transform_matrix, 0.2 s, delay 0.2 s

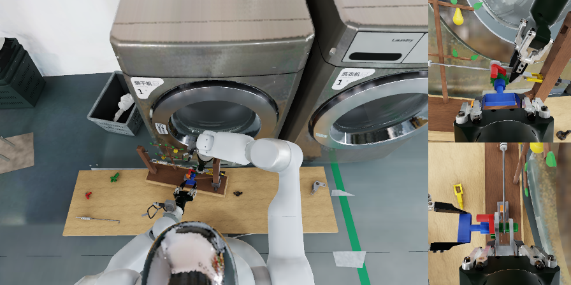R 515 42 317, 2 19 -98, 97 -23 -3, 30. L 451 86 318, 83 -27 -49, -20 -96 20, 52. Camera 41 -41 1491, 47 1 -88, -3 -100 -2
right matrix: 0.229 0.973 0.017 0.515 0.954 -0.228 0.194 0.042 0.192 -0.028 -0.981 0.317; gripper: 0.030
left matrix: 0.528 -0.196 0.826 0.451 0.064 -0.961 -0.269 0.086 0.847 0.195 -0.495 0.318; gripper: 0.052

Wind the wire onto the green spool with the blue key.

right gripper: 0.000
left matrix: 0.463 -0.198 0.864 0.452 -0.195 -0.973 -0.119 0.086 0.865 -0.114 -0.490 0.318; gripper: 0.011
